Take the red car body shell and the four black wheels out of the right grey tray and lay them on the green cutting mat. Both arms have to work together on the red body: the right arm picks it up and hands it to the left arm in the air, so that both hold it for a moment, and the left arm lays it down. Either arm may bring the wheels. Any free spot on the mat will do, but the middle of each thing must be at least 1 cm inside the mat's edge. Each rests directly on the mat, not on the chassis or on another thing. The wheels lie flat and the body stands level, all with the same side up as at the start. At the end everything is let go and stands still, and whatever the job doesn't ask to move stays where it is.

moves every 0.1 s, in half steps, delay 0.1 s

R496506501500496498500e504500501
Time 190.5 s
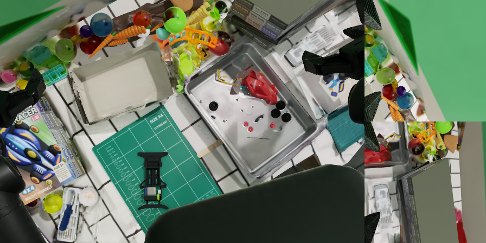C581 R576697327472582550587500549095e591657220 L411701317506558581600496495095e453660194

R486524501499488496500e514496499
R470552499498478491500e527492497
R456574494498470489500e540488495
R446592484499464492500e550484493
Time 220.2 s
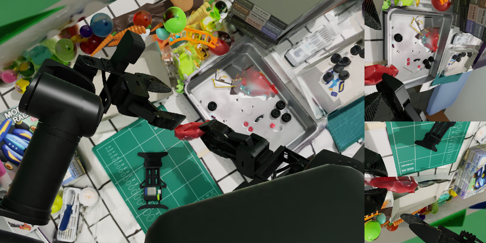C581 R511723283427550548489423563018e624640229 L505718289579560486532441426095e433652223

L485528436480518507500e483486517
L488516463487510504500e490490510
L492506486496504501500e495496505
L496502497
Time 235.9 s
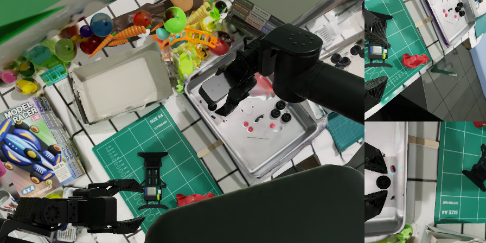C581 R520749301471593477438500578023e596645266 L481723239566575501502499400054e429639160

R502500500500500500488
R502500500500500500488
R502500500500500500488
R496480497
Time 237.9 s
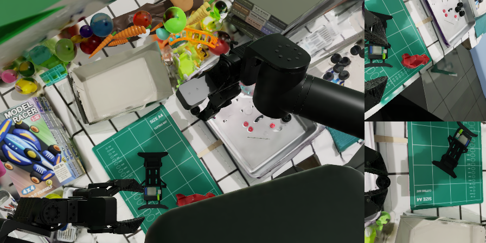C581 R505738295467592481451500587023e594647263 L481723239566575501502499400054e429639160

R390552443500522502490e419516510
R414550448501518496490e423510510
R447534466503510494490e444504508
R478514488e473502503
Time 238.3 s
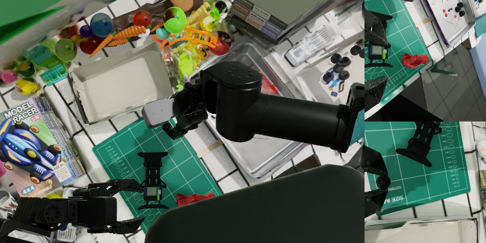C581 R488748286465593486463500593023e583649265 L481723239566575501502499400054e429639160

R494502497
hold
hold
hold
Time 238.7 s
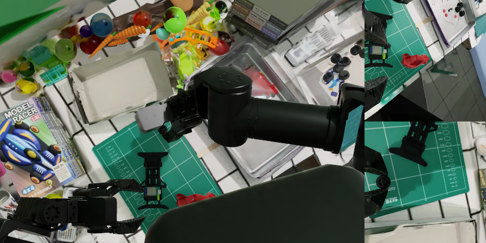C581 R488748285465593487463499593023e580649265 L481723239566575501502499400054e429639160

R500500500500500500514
R500500500500500500514
R500500500500500500511
R500500500500500500505
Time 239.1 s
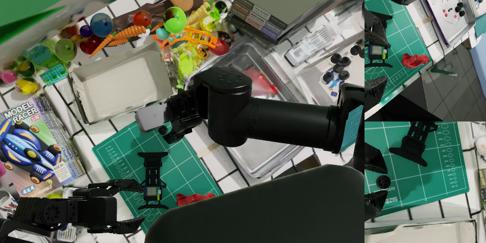C581 R488748285465593487463499593034e580649265 L481723239566575501502499400054e429639160

hold
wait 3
R508476501
R518452503
R549442511501500496500
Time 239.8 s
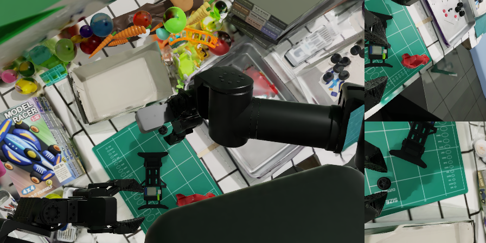C581 R489744285465593486463500593035e584648266 L481723239566575501502499400054e429639160

R576442518503500494500
R572456519
R558468515503500496500
R533484508
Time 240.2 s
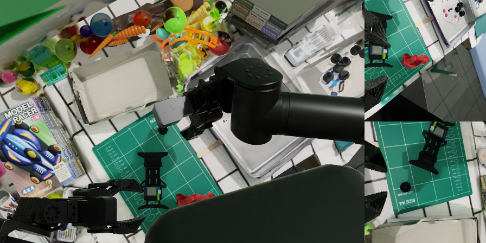C581 R502735287468594487463500593035e594645267 L481723239566575501502499400054e429639160

R511494506
hold
hold
R525508509e519496497
R589528524503500496500e560484485
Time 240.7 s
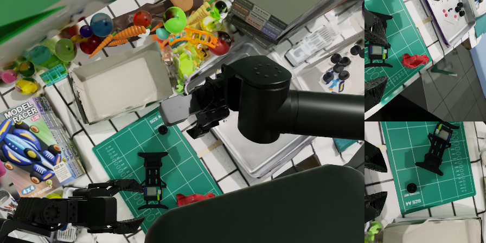C581 R504734288468594488462500593035e600642267 L481723239566575501502499400054e429639160

R674548540504502491500e605466470
R742556542505502483500e632444459
R766542537506500479500e632426455
R736522521506498481500e609424461
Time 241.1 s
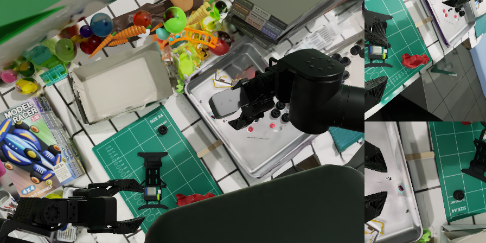C581 R542742295476597491461499592035e617635262 L481723239566575501502499400054e429639160

R663508510504498487500e570444472
R575502502501500494500e531474485
R518500499
hold
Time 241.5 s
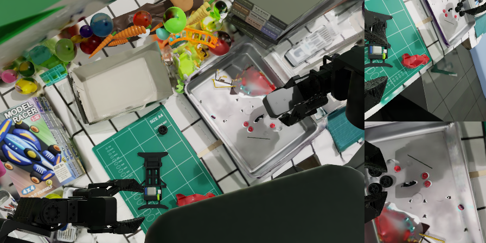C581 R562743297481598492460500592035e628627258 L481723239566575501502499400054e429639160

hold
hold
R500504500
R500508500
R500510500
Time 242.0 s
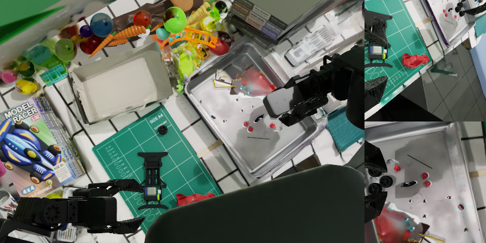C581 R563743297481598492460500592035e628627257 L481723239566575501502499400054e429639160

R500510498
R500512498
R501512496
R499512496
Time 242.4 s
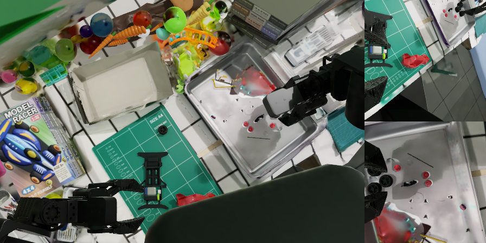C581 R563745297481598492460500592035e627628257 L481723239566575501502499400054e429639160

R498512498
R498512498
R500510498
R500510498
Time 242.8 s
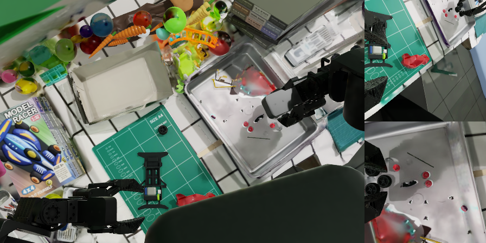C581 R563747297481598492460500592035e626629257 L481723239566575501502499400054e429639160

R500512498
R498510498
R498506498
hold
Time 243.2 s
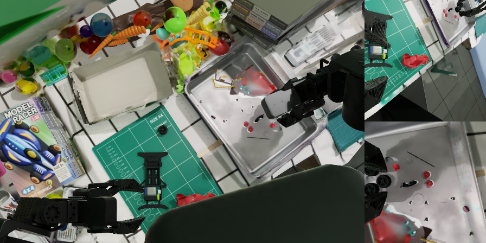C581 R563748297481598492460500592035e625630257 L481723239566575501502499400054e429639160

hold
hold
R500502498500500500475
R500500498500500500475
R500500498500500500480
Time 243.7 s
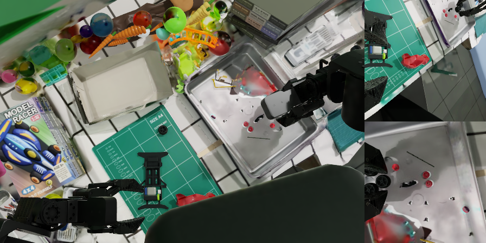C581 R562749296481598492460500592022e625630257 L481723239566575501502499400054e429639160

R500500500500500500488
R500500500500500500488
R500500500500500500488
R491474494
R482448489
R450434475
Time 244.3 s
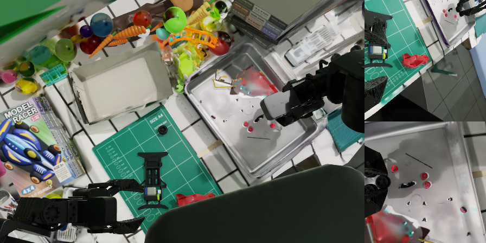C581 R561744295481598492460500592022e626629257 L481723239566575501502499400054e429639160

R428434462
R407434450
R404436448
R420448459
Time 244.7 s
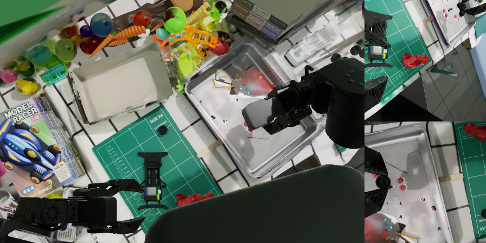C581 R546732287482598492461500592022e625630258 L481723239566575501502499400054e429639160

R436460470500500502490
R470480486
R483492495
hold
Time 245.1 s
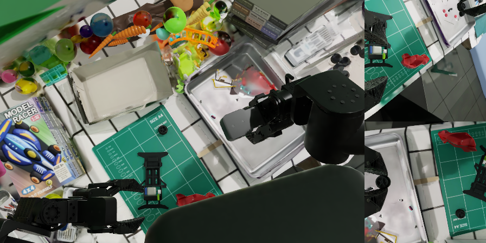C581 R539727283481598492461500592022e621634259 L481723239566575501502499400054e429639160

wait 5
R491508496e494508499
R462532483498504502490e470530499
R424558460495506503490e436554496
R392574437495504503490e404572493
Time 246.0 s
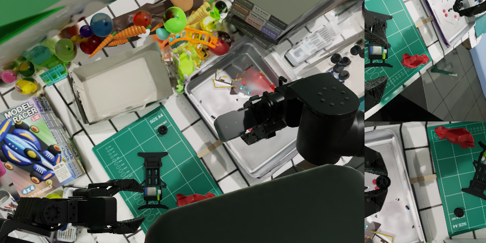C581 R532733281481598492464500593022e614639258 L481723239566575501502499400054e429639160

R368576419e382576487
R361566414e371568482
R369548417500498500490e376554479
R391530431502496500490e394538479
